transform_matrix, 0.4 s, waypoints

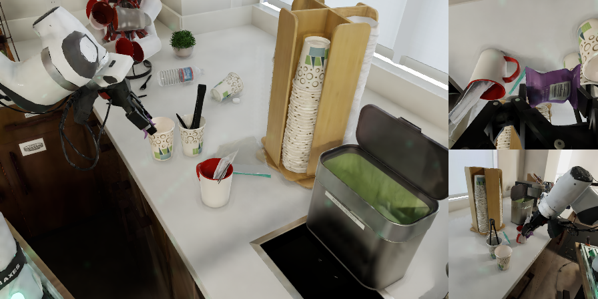R 449 81 201, 45 -26 -85, 47 88 -2, 56. Camera -33 -613 749, 59 53 -61, 68 -73 1
matrix: -0.760 0.467 0.452 0.449 0.390 0.884 -0.258 0.081 -0.520 -0.020 -0.854 0.201; gripper: 0.056

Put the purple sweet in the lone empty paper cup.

matrix: -0.659 0.504 0.558 0.505 0.379 0.864 -0.331 0.172 -0.649 -0.007 -0.761 0.181; gripper: 0.016
